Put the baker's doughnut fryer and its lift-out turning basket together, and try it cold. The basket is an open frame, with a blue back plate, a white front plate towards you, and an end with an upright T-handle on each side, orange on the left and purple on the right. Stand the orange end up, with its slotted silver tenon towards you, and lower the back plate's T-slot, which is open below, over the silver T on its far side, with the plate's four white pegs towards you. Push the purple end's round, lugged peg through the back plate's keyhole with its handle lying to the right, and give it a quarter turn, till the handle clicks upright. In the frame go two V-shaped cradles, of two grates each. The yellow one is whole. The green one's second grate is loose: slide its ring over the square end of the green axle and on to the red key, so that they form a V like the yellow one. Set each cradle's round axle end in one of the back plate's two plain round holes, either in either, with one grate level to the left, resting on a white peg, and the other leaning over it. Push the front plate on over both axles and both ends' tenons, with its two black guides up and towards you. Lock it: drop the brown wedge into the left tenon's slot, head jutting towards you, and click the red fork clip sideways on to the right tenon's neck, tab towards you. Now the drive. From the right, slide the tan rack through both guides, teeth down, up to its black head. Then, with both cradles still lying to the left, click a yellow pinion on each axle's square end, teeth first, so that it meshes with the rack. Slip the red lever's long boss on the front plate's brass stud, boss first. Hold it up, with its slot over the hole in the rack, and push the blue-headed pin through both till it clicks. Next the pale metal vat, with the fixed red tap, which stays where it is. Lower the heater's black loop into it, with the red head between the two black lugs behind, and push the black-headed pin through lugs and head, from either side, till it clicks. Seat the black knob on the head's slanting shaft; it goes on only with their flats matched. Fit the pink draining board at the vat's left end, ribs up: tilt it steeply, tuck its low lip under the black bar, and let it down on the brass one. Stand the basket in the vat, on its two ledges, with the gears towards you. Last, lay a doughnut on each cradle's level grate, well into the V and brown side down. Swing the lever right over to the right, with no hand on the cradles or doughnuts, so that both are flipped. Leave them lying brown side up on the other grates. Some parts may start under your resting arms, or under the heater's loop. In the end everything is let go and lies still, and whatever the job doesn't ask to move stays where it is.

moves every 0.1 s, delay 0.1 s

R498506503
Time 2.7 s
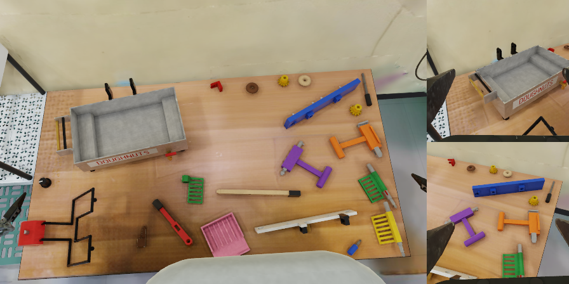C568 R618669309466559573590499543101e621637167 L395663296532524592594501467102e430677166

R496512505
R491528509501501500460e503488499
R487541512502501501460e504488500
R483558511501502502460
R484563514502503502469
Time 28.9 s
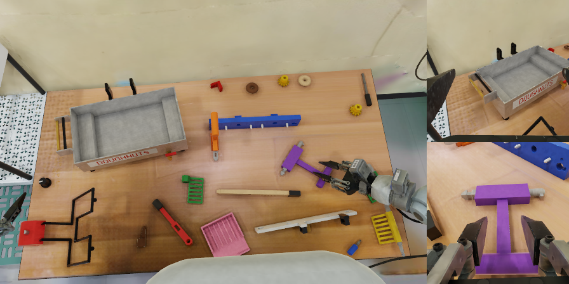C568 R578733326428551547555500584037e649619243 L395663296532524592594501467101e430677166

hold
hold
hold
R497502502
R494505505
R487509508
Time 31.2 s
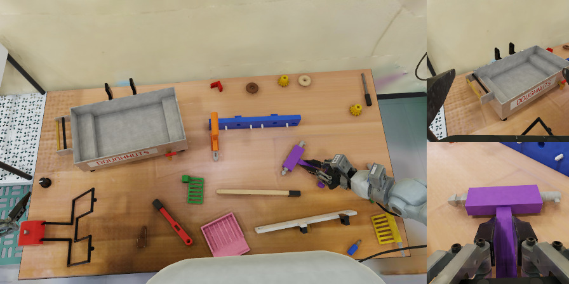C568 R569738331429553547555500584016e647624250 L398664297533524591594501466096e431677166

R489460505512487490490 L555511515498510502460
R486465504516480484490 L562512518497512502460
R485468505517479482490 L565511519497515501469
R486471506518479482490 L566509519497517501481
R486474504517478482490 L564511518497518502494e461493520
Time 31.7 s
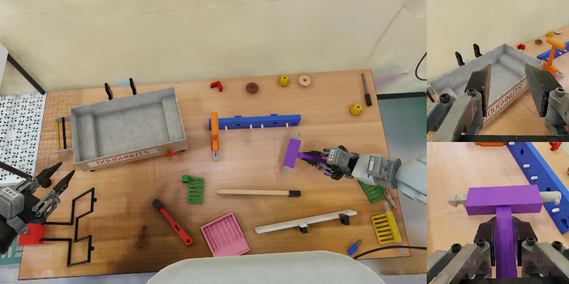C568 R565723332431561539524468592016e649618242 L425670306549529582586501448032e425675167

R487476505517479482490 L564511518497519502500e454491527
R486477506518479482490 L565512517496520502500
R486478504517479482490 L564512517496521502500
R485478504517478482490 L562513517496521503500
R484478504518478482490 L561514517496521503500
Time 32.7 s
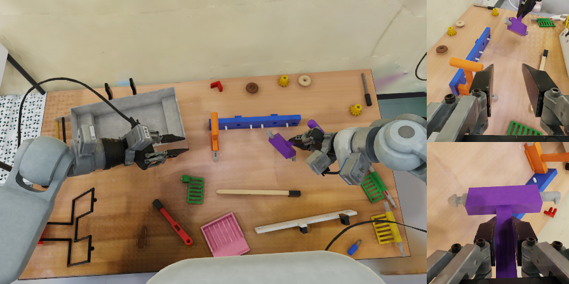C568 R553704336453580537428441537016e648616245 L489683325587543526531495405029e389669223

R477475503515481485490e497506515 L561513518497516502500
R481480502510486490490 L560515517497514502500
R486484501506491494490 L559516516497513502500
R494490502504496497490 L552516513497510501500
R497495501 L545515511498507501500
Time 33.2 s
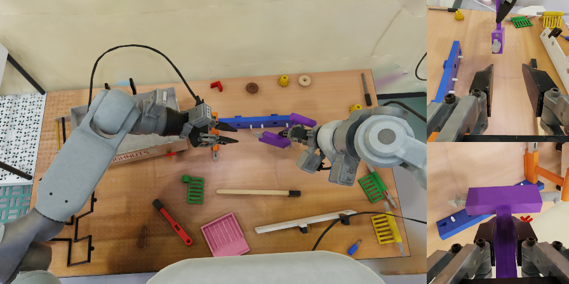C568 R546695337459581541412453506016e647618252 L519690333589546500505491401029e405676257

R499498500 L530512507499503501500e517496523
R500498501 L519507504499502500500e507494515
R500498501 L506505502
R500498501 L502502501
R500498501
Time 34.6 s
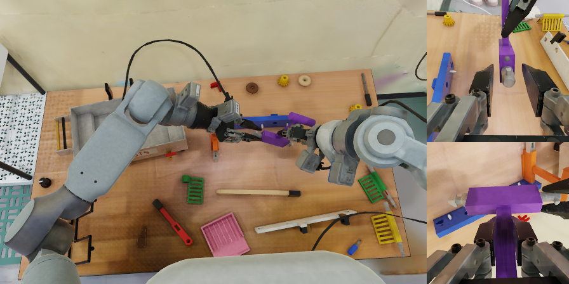C568 R545694337459581542412453505016e647618252 L534695336589546494499489401029e414677268

L519512497
L515511497
L512509499e503499504
L510508499e501498504
L505505500
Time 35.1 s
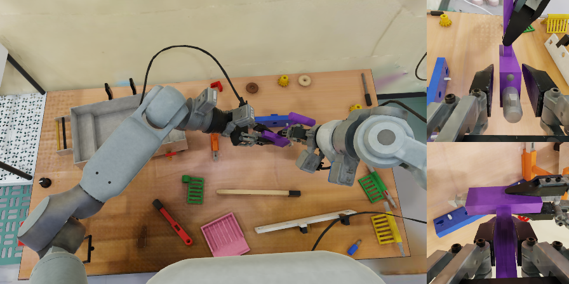C568 R545694337459581542412453505016e647618252 L542699335588547495500489401029e419678270

L503502500
L501501501500500500471
L501501501500500500471
L500501501500500500482
L500500500500500500485e496497501
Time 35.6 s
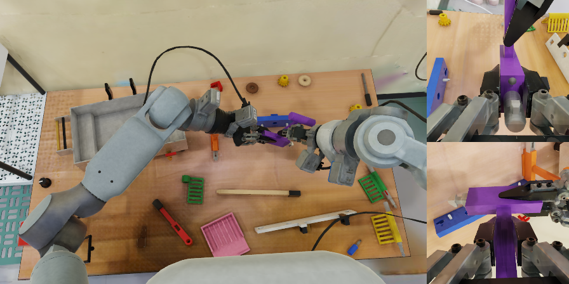C568 R545694337459581542412453505016e647618252 L543700335588547495500489401016e419678271

L499500500500500500484e496497501
L499500500500500500484
hold
R499500500500500500514
R499500500500500500514
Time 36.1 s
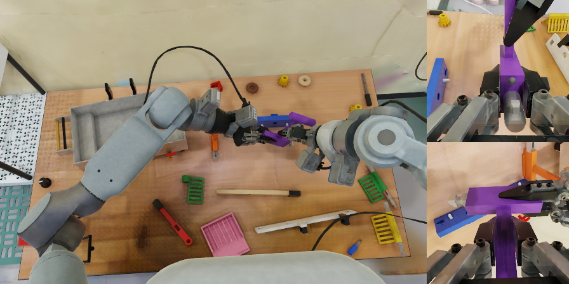C568 R545694337459581542412453505016e647618252 L543700335588547495500489401016e419677271

R500500500500500500511
hold
hold
hold
R502495496 L501498500498499499490
R505489493 L503496500496499497490
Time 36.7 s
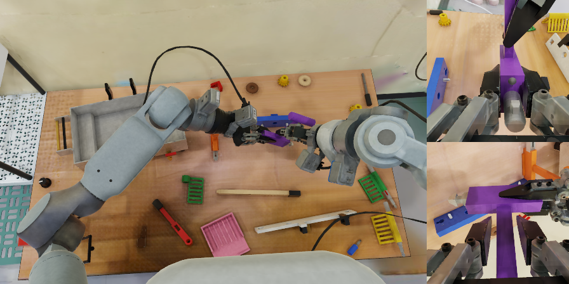C568 R545694336459581542412453505027e647617250 L543700335589546494500488401016e419678271

R510479489 L505494500490498493490
R513473486 L506492501485497489490
R514469491499506503505 L505493502481496486490
R513468496498513506505 L505492503478496484490e511512491
R512471505494520510500 L505494503480496486490e510510492
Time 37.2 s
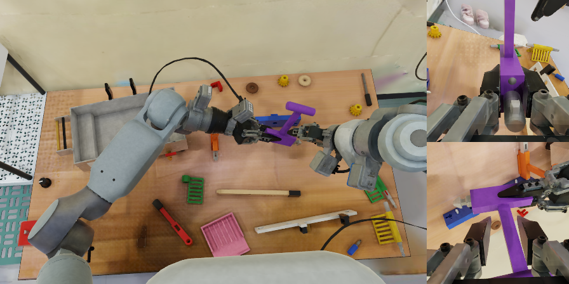C568 R551682332459581543414450512030e649616241 L546695335596526489499465406016e423682268

R509475510489525514500 L504496503483496489490
R510479515486526515500 L505496501488498492490
R508482515485524515500 L504496501493498495490
R507485515483523516500 L502497502497499497490
R506486515482522517500 Le493493505
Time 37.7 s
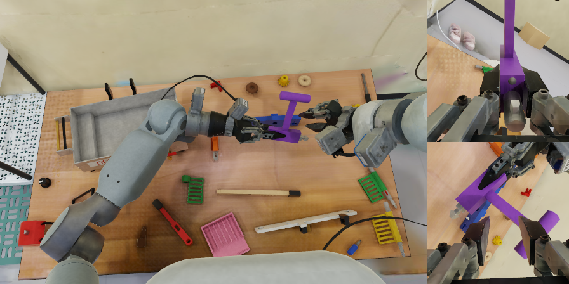C568 R554671336456580540444441558032e649615240 L548693336599508490496446416016e427686266

R506488516481521518500 Le490491507
R506489515480520519500
R506490516480518520500
R505490517480517521500
R503493517481514520500
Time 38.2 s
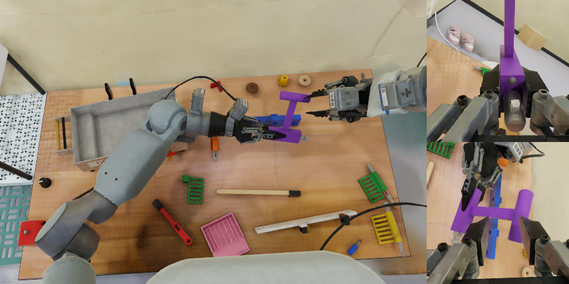C568 R554664342441575529489457590032e648615245 L548692336599507490495446416016e425684267

R501495518483512520500 Le492493505
R500500514488509514500e498509509 Le491492506
R500504510492505508500e499509507 L499502499
R497502503496502505500
R500503501
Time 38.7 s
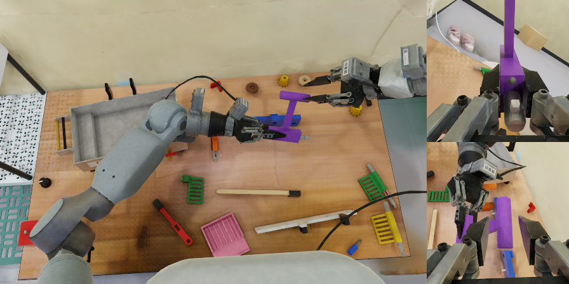C568 R553662348427564523511479597032e647617250 L548692336599507490495446416016e423682268

R501501500
hold
hold
R497504501
R493507502
R487513503
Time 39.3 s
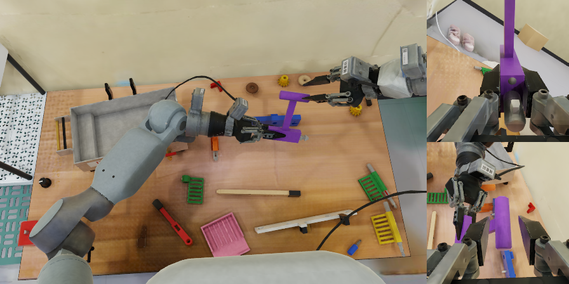C568 R552662349426564523513479597032e647618250 L548692336599507490495446416016e423682268

R483518504
R483517503
R486514502
R489512501
R491511501
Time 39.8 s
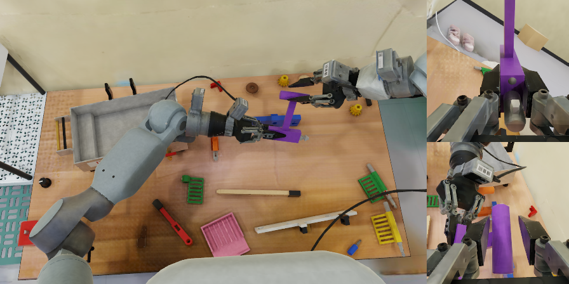C568 R545668351426563523513479597032e646619255 L548692336599507490495446416016e423682268

R494508500
R496505500
R498504500500500500468
R499503499500500500468
R500503499500500500479
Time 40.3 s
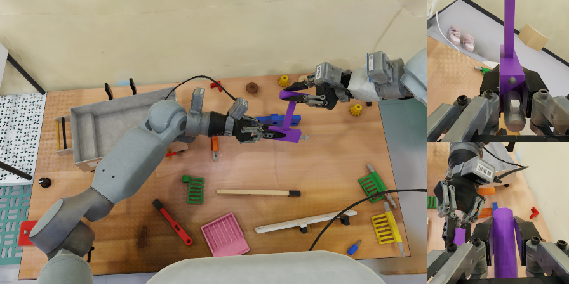C568 R543670351426563523512479597020e645620257 L548692336599507490496446416016e423682268

R500502500500500500481
R500502500500500500481
R500502500500500499481
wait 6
L501499500500500500514
L500499500500500500513
L500499500500500500511
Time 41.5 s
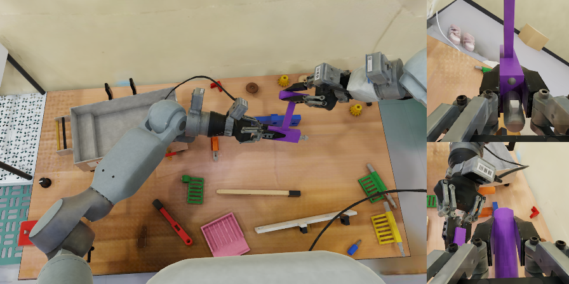C568 R543671351427564523512479597020e645620257 L548692336599507490495446416021e423682268

R500498499
R500498499 L500501502
L500501502
L500502502
L499502502
L499502502
L499502502
L499502502
L499502502
L499501502
L499501501
L492501502
L485500503
L474499505
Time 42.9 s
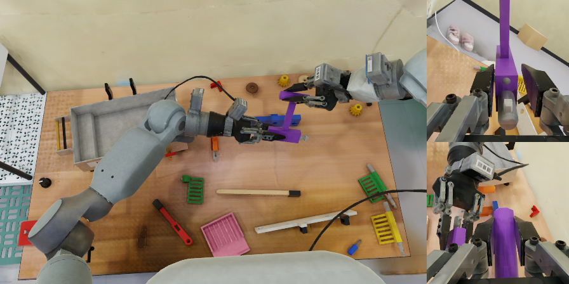C568 R543671351427564523512479597020e645620257 L546692335599507490495446416028e421681268

L466497506
R504506500498501501490 L463494515503500505510
R508511499496503502490 L465492522505501509510
R520526498491509504490 L476504535512503518506
R528537496487514507490 L486522543516504526500e501456545
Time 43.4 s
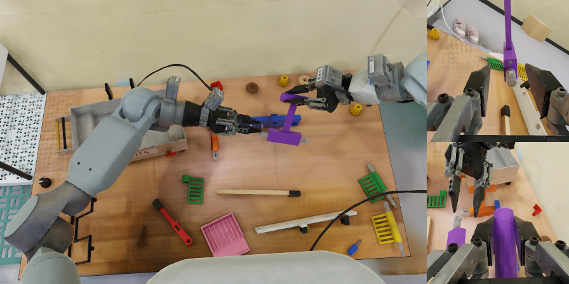C568 R545673351425563523516484597020e646620255 L530691341598518488499450413036e414674271

R536547494483519510490 L496527540517505529500e509456545
R538550493481522512490 L500532534518505530500
R539551493480524512490 L505535526517506529500
R537550493480525512490 L507537523517506529500
R536549494481525512490 L508541520516505526500
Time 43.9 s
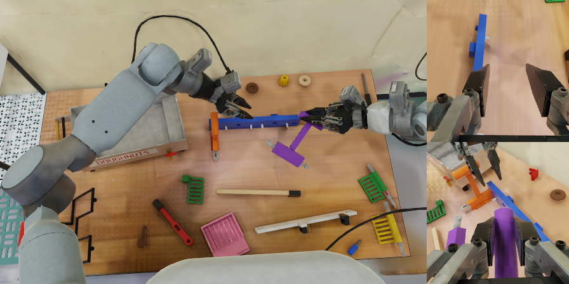C568 R561694349423555532550520584020e648620246 L529708359573568493509481402037e420656290

R537550493481525511490 L509544517514504523500
R538551495482526510490 L505535510508502515500
R538551496483527510490 L503522505504502508500
R538553498484527510490 L498511506502500504500e504493505
R539554501485527510490 L500504502
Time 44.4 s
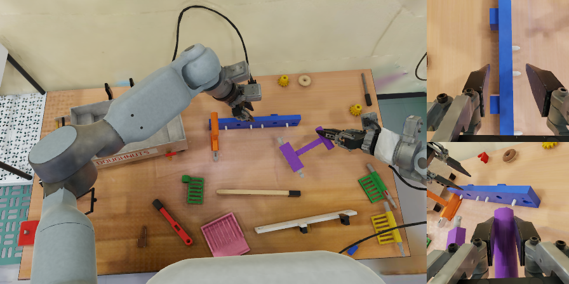C568 R579717349432552551573555541020e649621243 L532724364551586503506499400037e431651298

R533549507489523510490 L498500502
R529544512493520509490e496525510 L498500501
R519530512497514506490e496522507 L499500501
R512518510499509504490
R505507506500504502490 Le498492503
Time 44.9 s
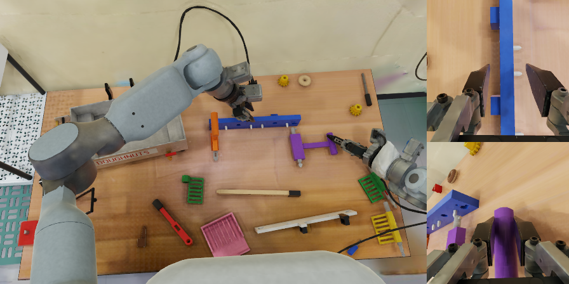C568 R593736354444551566571570506020e647629246 L532724364550587503506500400037e431649299

R501503502 Le498492503
L497501503
L498501502
L498500501
L498500501
L498500502
L499500501
hold
L502507501
L506513501
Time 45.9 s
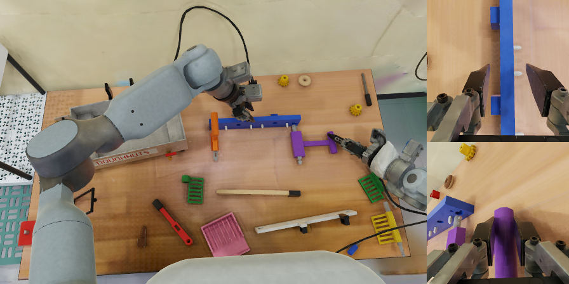C568 R594738355445550567570571504020e647631247 L532724365550587503506500400037e431648299

L509519500
L509521500
L507519501
L505516500
L502510501e505497503
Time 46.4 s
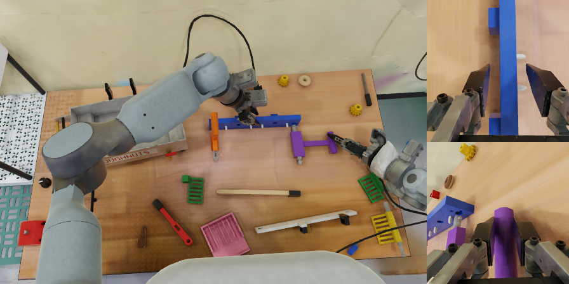C568 R594738355445550567570571504020e647631247 L537732365550586503506500400037e436651300

L501506501e503494503
L499503503500500501462
L500501502500500500462
L499501501500500500475
L499500501500500500485
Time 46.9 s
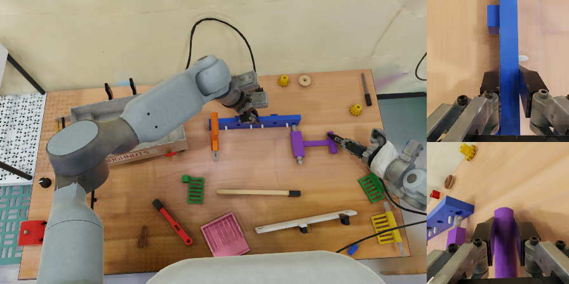C568 R594738355445550567570571504020e647631247 L538734365550587503506499400016e437650301

L499500501500500500484
L499500501500500500484
R500500502
R500500505
R500500507
R500499508
R501499505
R501499505
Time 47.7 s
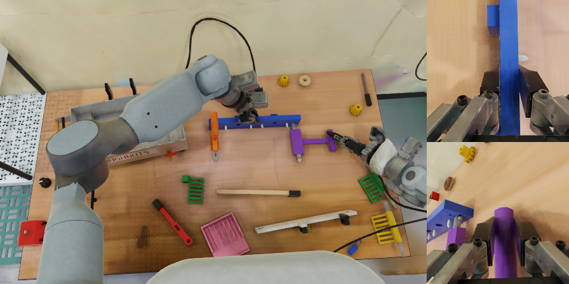C568 R594738357445550567570571505020e646632248 L538734365550587502506499400016e437650301

R500500505
R500500506
R500500506
R500500506
R500500505
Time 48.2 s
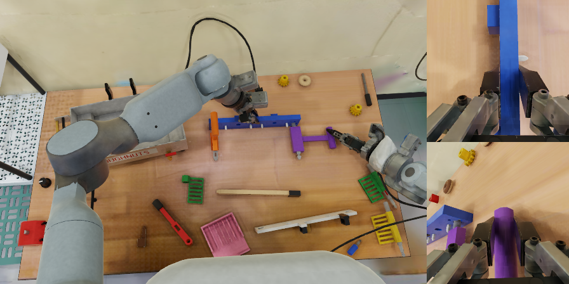C568 R593738360445550567570571505020e646633250 L538734365550587502506499400016e437650301

R500500505
R500500505
R500500505
R500500505
R500500506
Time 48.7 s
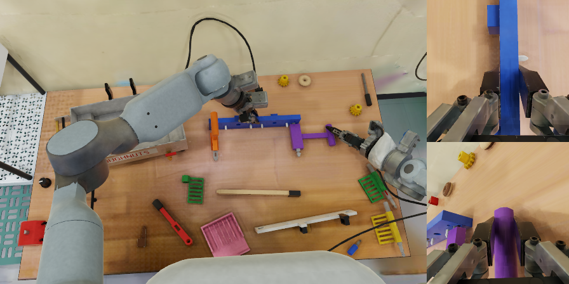C568 R593738362445550567570571505020e645634251 L538734365550587502506499400016e437650301

R500500505
R500500503
hold
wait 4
R500496501500500496490
R500493501500500493490
